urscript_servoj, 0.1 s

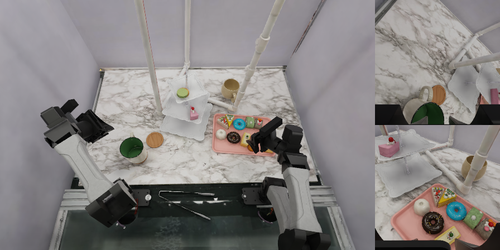R joints -9 35 29 -30 -37 -27, 220 -254 137, 73 49 -48, 58 -81 4, 57. L joints 40 61 69 -70 38 -2, 210 344 243, 68 -23 -69, 31 -77 56, 32. Camera -167 42 961, 49 -1 -87, -1 -100 0
servoj([-0.1619, 0.6179, 0.4983, -0.5257, -0.6446, -0.4715]) # right
rq_move(59) # right
servoj([0.7001, 1.0631, 1.2117, -1.2199, 0.6624, -0.0386]) # left
rq_move(144) # left

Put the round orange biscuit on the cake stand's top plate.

servoj([-0.4212, 0.6719, 0.4431, -0.6301, -0.9061, -0.8151]) # right
rq_move(60) # right
